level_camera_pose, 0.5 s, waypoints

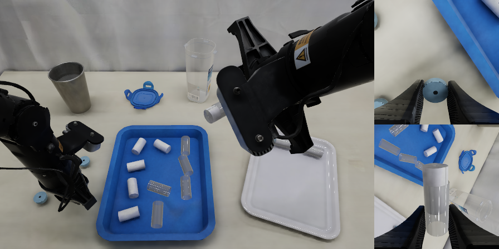R 71 236 265, -35 79 51, -45 -62 64, 22. L -216 456 243, 2 100 6, 79 2 -61, 24. Camera 506, 0 73 68, 100 -1 0
R518559316465579551455438564022 L446614311502600506579502439024

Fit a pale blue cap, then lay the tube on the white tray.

R518559316465579551455438564000 L470592317533579552583502444000
